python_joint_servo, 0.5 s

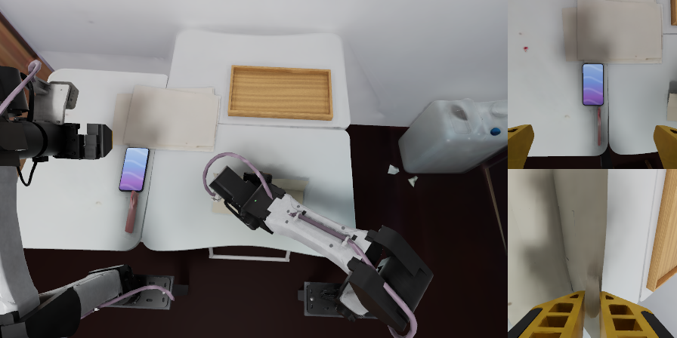R joints 54 95 61 -37 31 -35, 274 -37 104, 58 -6 -81, 81 -9 58, 8. L joints 13 78 99 -83 6 12, 280 322 321, 47 0 -88, 0 -100 0, 94. Camera 19 -25 879, 36 0 -93, 4 -100 2
right.servo_j([0.944, 1.652, 1.067, -0.643, 0.539, -0.610])
right.gripper.move(0.008)
left.servo_j([0.229, 1.357, 1.720, -1.455, 0.111, 0.208])
left.gripper.move(0.094)

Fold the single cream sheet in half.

right.servo_j([1.063, 1.656, 0.944, -0.641, 0.572, -0.427])
right.gripper.move(0.003)
